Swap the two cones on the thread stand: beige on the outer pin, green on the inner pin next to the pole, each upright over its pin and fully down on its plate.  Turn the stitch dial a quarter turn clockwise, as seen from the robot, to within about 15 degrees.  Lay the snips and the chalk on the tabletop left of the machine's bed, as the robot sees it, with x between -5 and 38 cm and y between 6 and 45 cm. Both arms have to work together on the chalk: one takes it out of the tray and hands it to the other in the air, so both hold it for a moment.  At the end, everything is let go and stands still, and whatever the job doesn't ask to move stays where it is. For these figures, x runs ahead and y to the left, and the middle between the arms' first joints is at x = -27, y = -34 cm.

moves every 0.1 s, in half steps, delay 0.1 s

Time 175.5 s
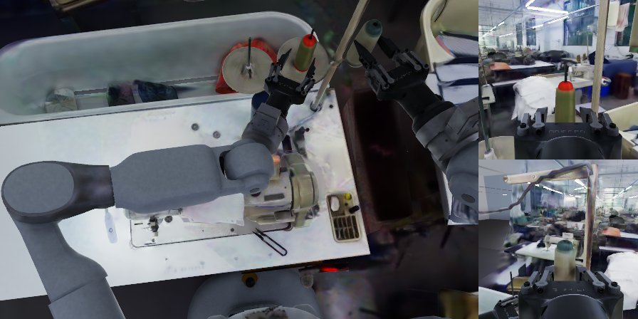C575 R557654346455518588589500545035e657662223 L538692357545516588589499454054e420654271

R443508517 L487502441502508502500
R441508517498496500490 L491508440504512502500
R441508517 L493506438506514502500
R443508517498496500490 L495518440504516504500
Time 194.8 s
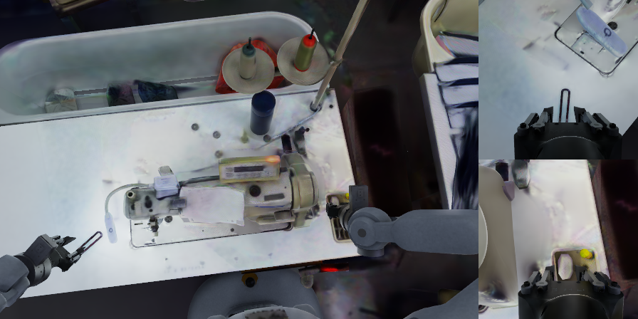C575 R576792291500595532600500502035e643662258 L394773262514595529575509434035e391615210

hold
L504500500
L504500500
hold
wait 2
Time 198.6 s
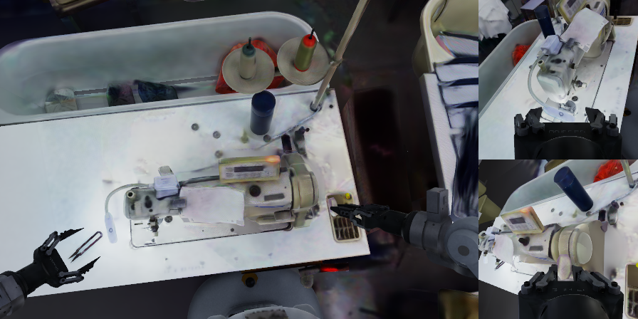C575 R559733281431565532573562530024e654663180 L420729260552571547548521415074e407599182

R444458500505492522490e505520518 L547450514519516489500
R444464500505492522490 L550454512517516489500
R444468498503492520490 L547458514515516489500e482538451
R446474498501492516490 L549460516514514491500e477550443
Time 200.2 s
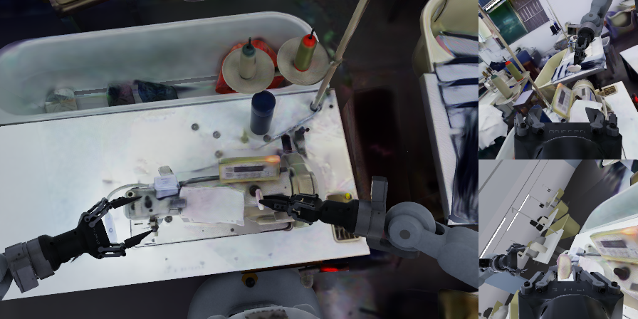C575 R514710281404519521527585545024e657666221 L458698272586533538521546414074e389632161

R446482498501494514490 L545480516510510492500
R444482496501494514490 L543486516506508494500
R444484496501492514490e468486595 L541490518506506496500
R444482496501492514490e460486596 L541496516504504496500
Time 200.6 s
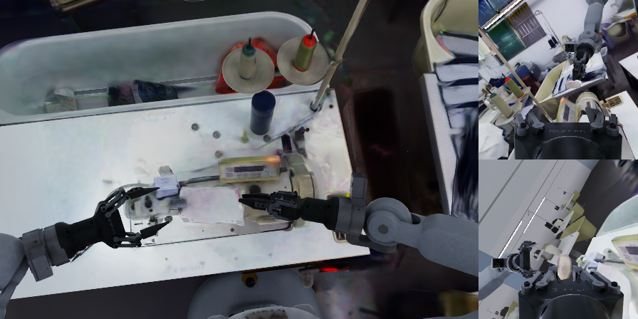C575 R502706281402508517515587548024e653666238 L467694275590526534517551416074e383642165

R446484500501494512490 L541500514504504498500e483538523
R444482498501494514490 L539502514e485536521
R448484498501494514490 L534504512
R466490498502494508490 L522504507
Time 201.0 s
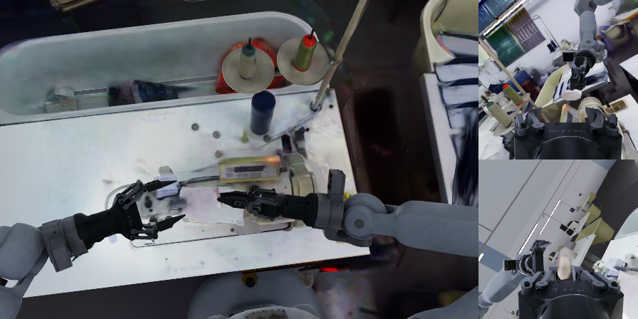C575 R491701281401498513504587549024e645665255 L475695278591525533516553416074e380649169

R474492499502496506490e468486545 L516502507
R474490501502498508490e464484546 L514502507
R474494497502496506490 L512502505
R480496499 L510502504
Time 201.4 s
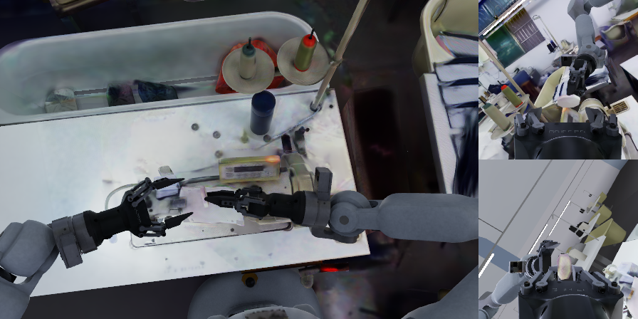C575 R484699281401492510498586550024e638664264 L479695280591525533516553416074e379651172

R484496499500498504490 L508504504
R486494499e479490523 L504502502
R488496501500500504490e477486523
R488496497
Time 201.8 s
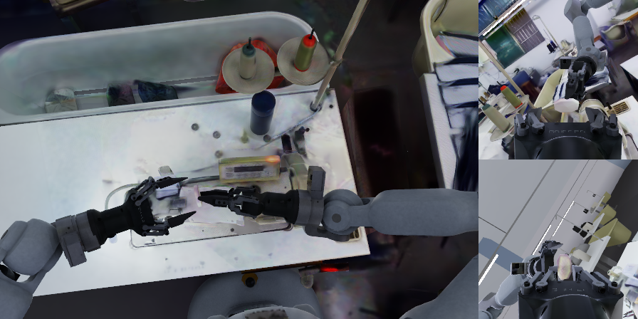C575 R482698281401489509495587550024e635664268 L479695280591525533516553417074e379652173

R490500500502498502490
R490496500
R492498502
R496498500e487490511
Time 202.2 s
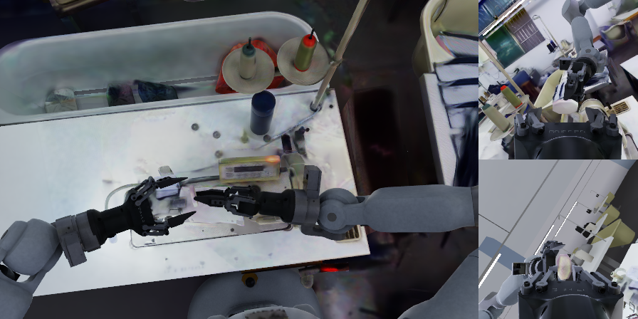C575 R480697281401488508494586551024e632663271 L479695280591525533516553416074e379652173

Re490490510
hold
hold
hold
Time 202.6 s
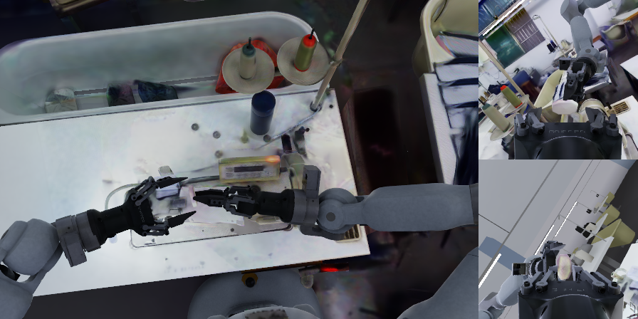C575 R480697281401488508494586551024e631661272 L479695280591525533516553416074e379652173

hold
L502500498500500498460
L502500496500500498460
L502500494500500500460
L500500498500500500460
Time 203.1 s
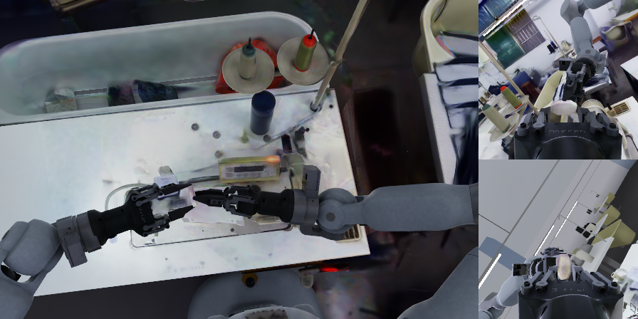C575 R480697281401488508494586551024e631661272 L480695280591524533516553417044e379651173

L500500498500500500460
L500500500500500500460
L500500500500500500460
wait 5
R500502500500500502540
R500502500500500502540
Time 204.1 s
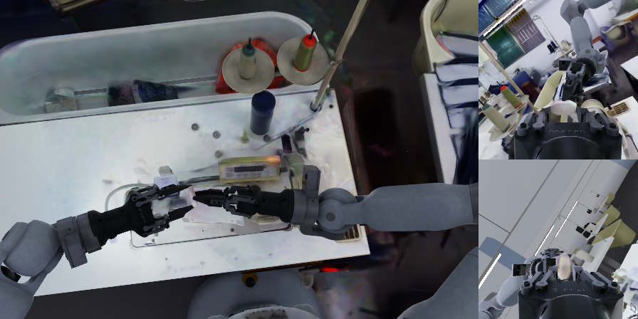C575 R480697281401487508493586551027e631661272 L480695280591524533516553417042e379651173

R500500500500500500540
R500498500500500500522
R500498500500500502508
hold
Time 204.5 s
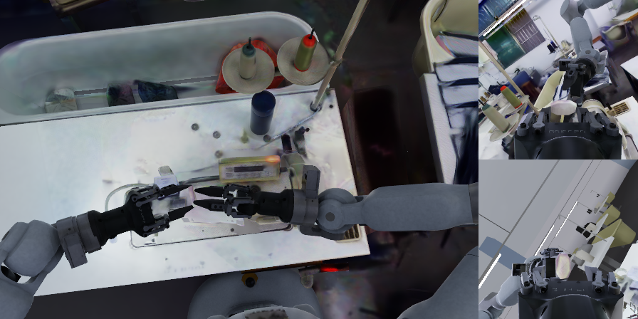C575 R480697281401487508493586551069e631662272 L480695280591524533516553417042e379651173

hold
hold
hold
R518504497500500498500 L482496493
R538510494498500496500 L465492486500502502490
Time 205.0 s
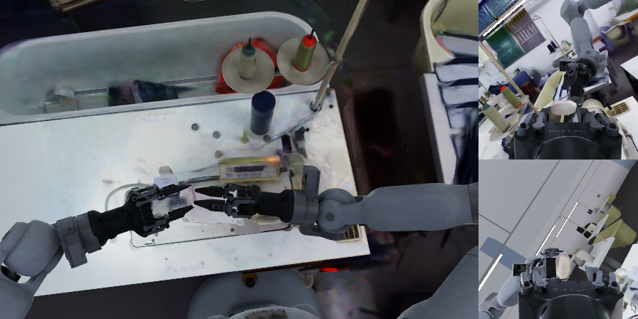C575 R480698281401487508493586551069e632661271 L479695279591524533516553417042e379651172

R548522492491500488500 L446496490502502510490
R547530488485500479500 L440500493503504514490
R537534486483500473500 L444506502507508522490
R527538483481500469500 L446514506509512530490
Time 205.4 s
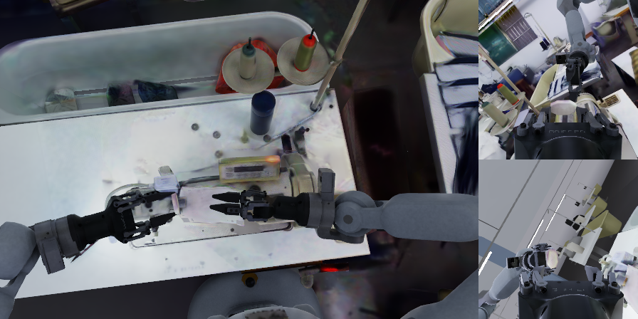C575 R489703279400500508503590544069e640658262 L470696276590531529508554417042e381648168

R523538481479498469500 L452516510511514533490
R523536479479498469500 L453520514510512535490
R525538481481500469500 L457520512508512534490
R525536479481500469500 L457516512509514532490
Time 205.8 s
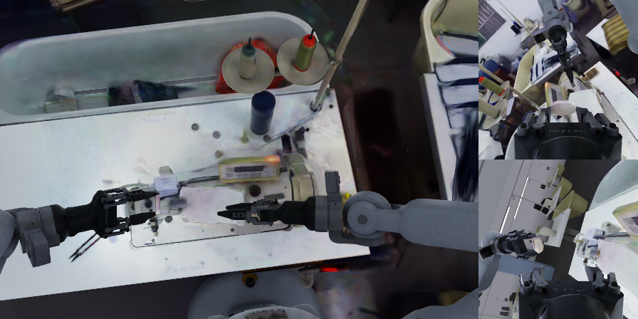C575 R495714274404528505528592528069e644651254 L459701277581554522482558421042e379651171

R527540481481500467500 L457516512511514533490
R527540483486500465500 L457518512511514533490
R529542487490500465500 L460518510509514532490
R531542485490500464500e492480506 L460518510509514532490
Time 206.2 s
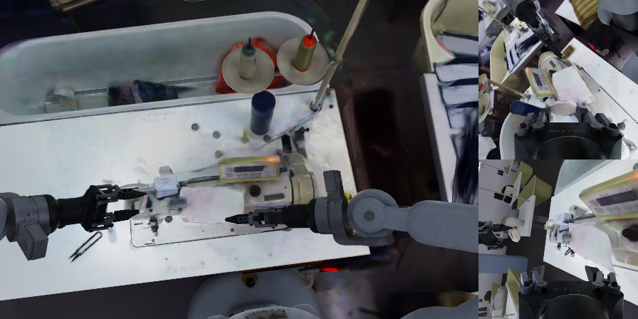C575 R500722272413549502548586517069e645647252 L451706278570570518462556427042e378655175

R533544489494502462500e488480509 L460516510509514532490
R531540489498500464500 L460518510509514532490
R532542493500500464500 L462518510511514533490
R534542498504502464500 L462518508511516533490
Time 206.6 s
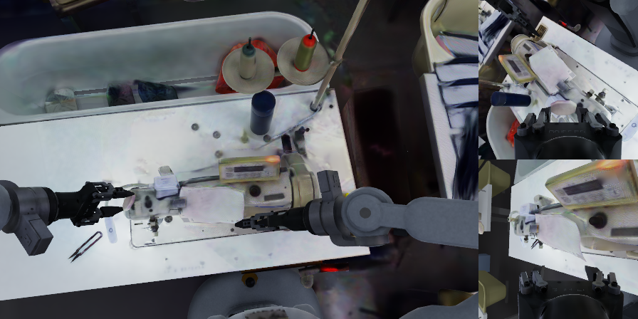C575 R508732270430572500571569512069e642644255 L442711279552584516441548435042e376660181

R532540497506504466500 L464518506508516534490
R530536495505504468500e495590532 L464518508508516534490
R532538497507502468500e474544545 L466518508509516532490
R532540497510502466500 L464520506509516532490
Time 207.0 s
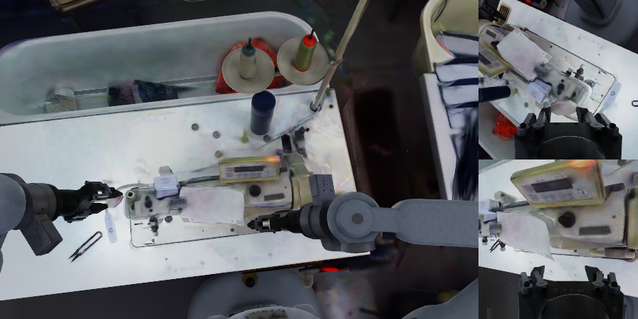C575 R517741271452588506588547512069e640656261 L433716281530594516424534445042e375663186

R536542500510502464500 L460522504509514530490
R536540500510500464500 L456522504507514528490
R538542504512500464500e435516563 L454526500505512526490
R538544508514502465500e427524563 L454528500505510522490
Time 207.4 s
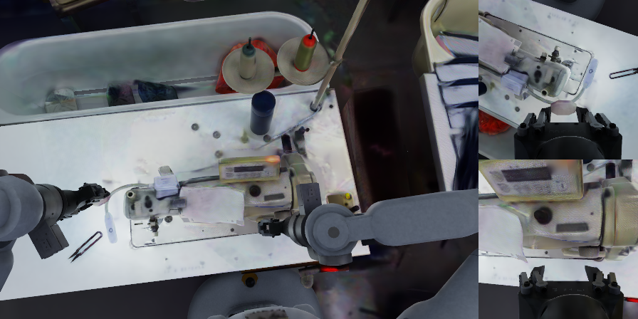C575 R527750273481597516598517513069e627656275 L422721283508597521412517456042e375663186

R528546507513502469500 L452528496503508516490
R525548513515500471500 L450528496501506514490e507454472
R521548519517500475500 L450526496499504512490e509446472
R515548521517498477500 L452522496500504508490
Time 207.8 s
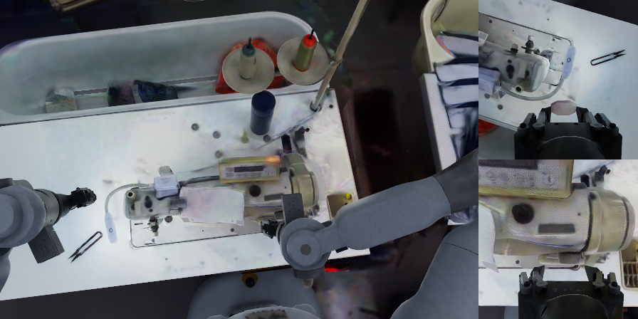C575 R531758275499597526599498512069e613658285 L413726282499597523409509460042e376658182

R509538516513498485500e414476534 L450526498502502506490
R505530514511500488500e427466525 L448530496500502506490
R507512516508500492500 L452534496500502506490
R504504506 L454536498
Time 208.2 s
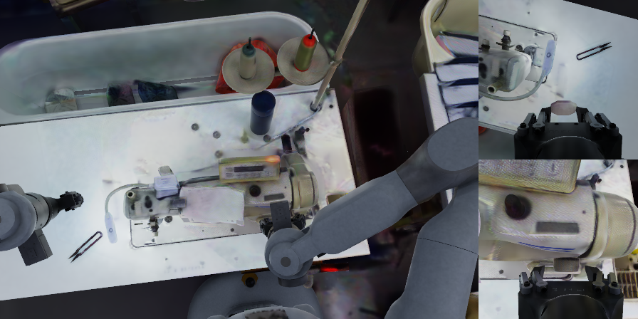C575 R533765279509593535598486511069e597656291 L402732282494597524407503463042e378650178

R502500502 L462544496500500504490e506476496
Re490478500 L464546500e504476502
Re488476499 L474550499500502502490
R504498504 L476552501
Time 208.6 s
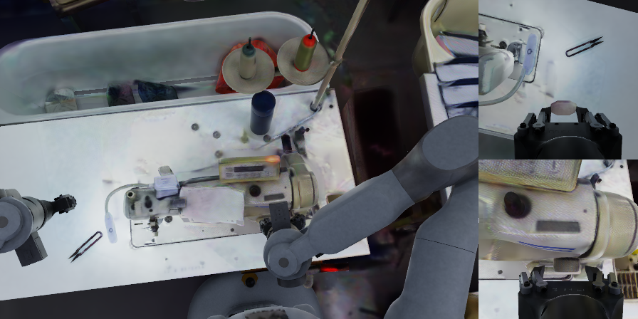C575 R533765279509593535598486511069e596654292 L396740283492596525407502464042e378648177

L486558497498500502490
L492560502
L496560502e495502524
L492558502500500502490e495500524
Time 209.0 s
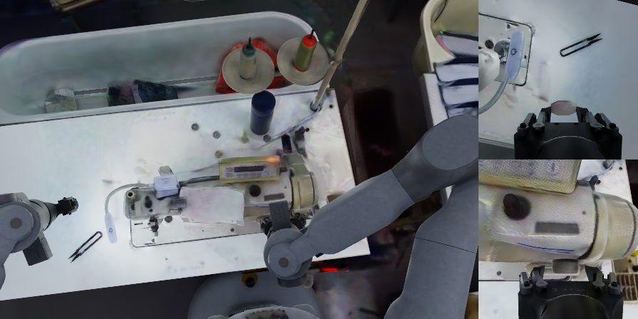C575 R533765279510593535598486511069e595653292 L393751283491596525406500465042e377650180

L492556502
L496556502
L494560500
L492560502
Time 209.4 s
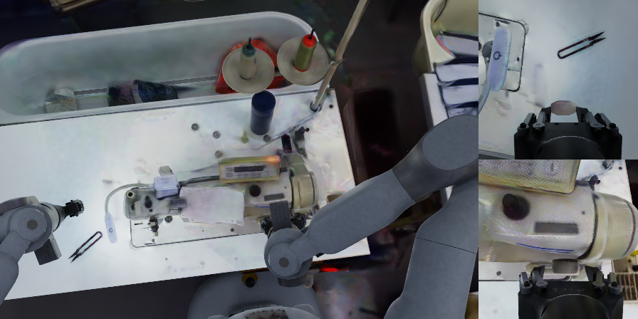C575 R533765279510593535598486511069e595653292 L392764284490596526406499466042e376654184

L494560502500500502490
L492558502
L496560500
L492560502
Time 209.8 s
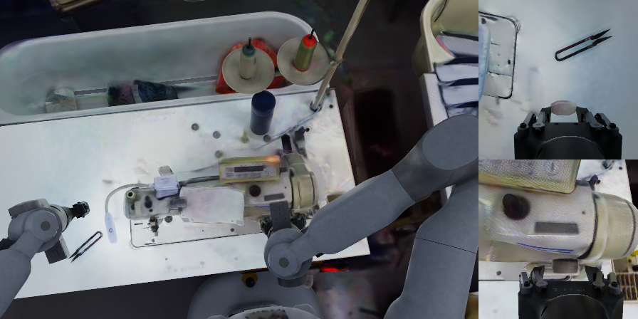C575 R533765279510593535598486511069e595653292 L391774285489596526406498466042e375660187

L494556500
L492546500500500502490
L494538500
L498532498
